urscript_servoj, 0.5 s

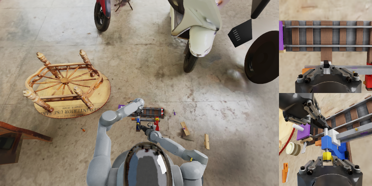R joints -42 62 -34 86 92 -4 24, 439 44 126, 54 50 -68, -4 -79 -62, 22. L joints -7 -83 80 -45 -147 40 -47, 536 42 127, -1 2 -100, -4 -100 -2, 14. Camera 46 17 1541, 47 1 -88, 0 -100 -1
servoj([-0.7407, 1.0792, -0.5897, 1.4980, 1.6080, -0.0784, 0.4139]) # right
rq_move(198) # right
servoj([-0.1257, -1.4445, 1.3923, -0.7801, -2.5717, 0.7030, -0.8234]) # left
rq_move(219) # left

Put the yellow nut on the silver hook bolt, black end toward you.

servoj([-0.8094, 1.0774, -0.5139, 1.2513, 1.7097, -0.1144, -0.1833]) # right
rq_move(255) # right
servoj([-0.1235, -1.4443, 1.3923, -0.7813, -2.5732, 0.7034, -0.8229]) # left
rq_move(255) # left
